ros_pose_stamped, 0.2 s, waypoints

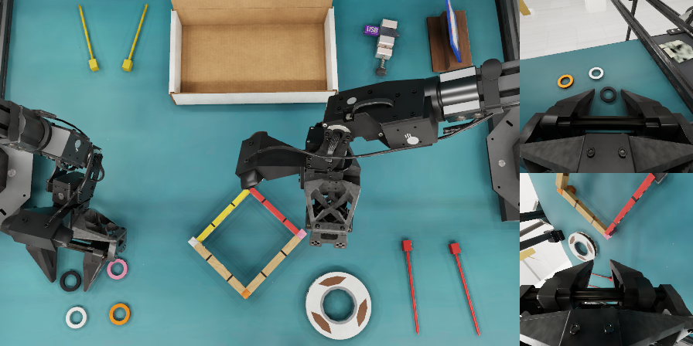R -97 -93 91, -46 -2 -89, 88 -15 -45, 29. L -166 302 14, -84 21 -50, 25 97 0, 50. Camera -166 4 766, 21 0 -98, -2 -100 0
right_pose: {position: {x: -0.0973, y: -0.0927, z: 0.0914}, orientation: {x: -0.735, y: -0.635, z: 0.188, w: 0.146}}
right_gripper: {position: 0.0293}
left_pose: {position: {x: -0.1663, y: 0.3015, z: 0.0141}, orientation: {x: -0.110, y: -0.860, z: -0.062, w: 0.495}}
left_gripper: {position: 0.0497}

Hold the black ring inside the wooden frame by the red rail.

right_pose: {position: {x: -0.0980, y: -0.1087, z: 0.0924}, orientation: {x: -0.672, y: -0.695, z: 0.186, w: 0.176}}
right_gripper: {position: 0.0296}
left_gripper: {position: 0.0502}
